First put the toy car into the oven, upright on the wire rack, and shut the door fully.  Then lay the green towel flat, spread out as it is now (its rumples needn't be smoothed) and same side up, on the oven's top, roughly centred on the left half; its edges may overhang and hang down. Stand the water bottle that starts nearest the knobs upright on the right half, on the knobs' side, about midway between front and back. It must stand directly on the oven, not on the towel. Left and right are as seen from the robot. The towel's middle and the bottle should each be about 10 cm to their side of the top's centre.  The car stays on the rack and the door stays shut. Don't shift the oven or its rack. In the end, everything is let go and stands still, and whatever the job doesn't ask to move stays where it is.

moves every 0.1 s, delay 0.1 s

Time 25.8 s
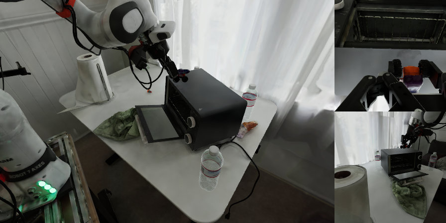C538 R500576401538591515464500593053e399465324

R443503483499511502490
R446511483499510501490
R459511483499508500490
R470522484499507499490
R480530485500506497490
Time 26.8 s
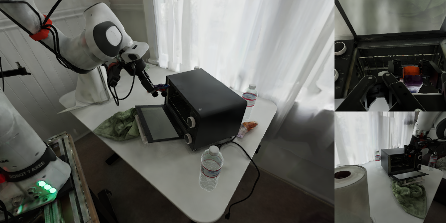C538 R482594397542590510473501596053e396465325

R503537501503501496490
R508529504503500494490
R511526506503499494490
R509518505503500496490
R511513507504499495490
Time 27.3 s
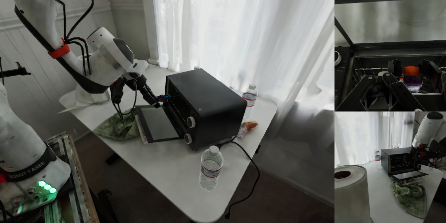C538 R484606397547588512471502596053e406467335

R512509508504498494490
R513506507504498494490
R510504505504499496490
R509503504503499496490
R508502503503498496490
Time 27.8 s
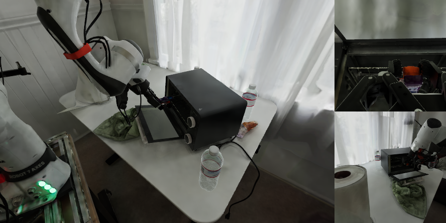C538 R487609399551585516468502595053e412469340

R509502503503498496490
R510502502503498496490
R511502502503499495490
R509501501503500496490
R506499500502500497490
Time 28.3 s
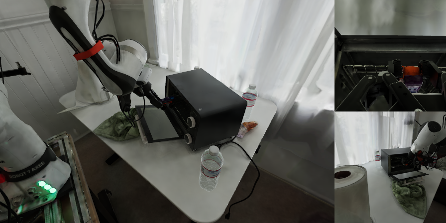C538 R490611400553583519465501594053e414470342

R504498499502501498490
R504497498502501498490
R503496498502501498490
R503496498
R502497498
